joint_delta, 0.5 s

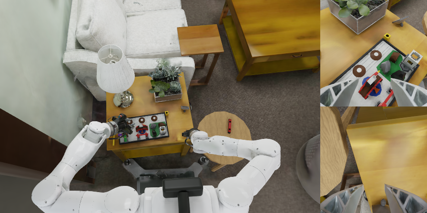R joints -28 -40 -15 -109 -67 0 56, 420 -168 87, 48 -1 -88, 9 100 3, 33. L joints 34 -9 -12 -105 -69 27 -21, 452 204 230, 43 -53 -74, -69 -72 12, 40. Camera 17 59 1433, 40 -2 -92, -7 -100 -1

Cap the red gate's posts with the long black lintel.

R547624516614577328359500 L500500500500500500500499
